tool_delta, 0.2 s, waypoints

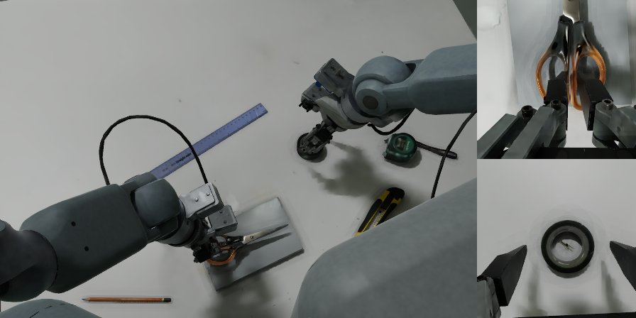R 154 1073 627, -27 94 22, 62 0 79, 78. L -39 1081 387, 32 94 13, 37 0 -93, 12. Camera 1124, 0 88 47, 100 0 0

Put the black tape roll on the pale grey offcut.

R498500500500500500499 L499499499500500501488
